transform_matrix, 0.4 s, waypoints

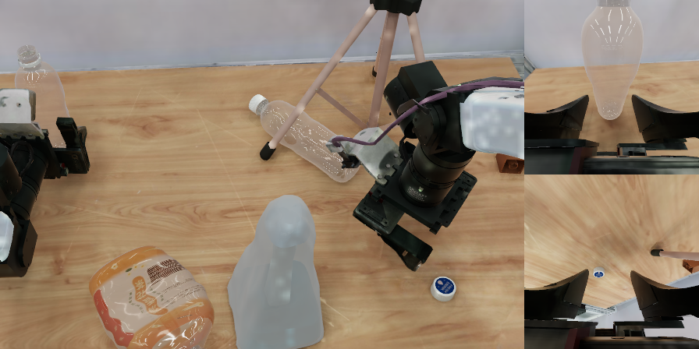R 316 -246 58, 18 5 -98, 76 -65 11, 85. L 543 277 64, 99 -10 2, -10 -99 1, 88. Camera -121 1 707, 65 -5 -76, -7 -100 0
right matrix: 0.630 0.756 0.180 0.316 0.761 -0.646 0.051 -0.246 0.155 0.105 -0.982 0.058; gripper: 0.085
left matrix: -0.021 -0.103 0.994 0.543 0.012 -0.995 -0.103 0.277 1.000 0.010 0.022 0.064; gripper: 0.088

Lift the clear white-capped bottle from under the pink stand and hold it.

right matrix: 0.519 0.639 0.568 0.429 0.677 -0.712 0.184 -0.187 0.522 0.289 -0.802 0.058
left matrix: 0.049 -0.153 0.987 0.470 0.132 -0.979 -0.158 0.259 0.990 0.138 -0.028 0.139
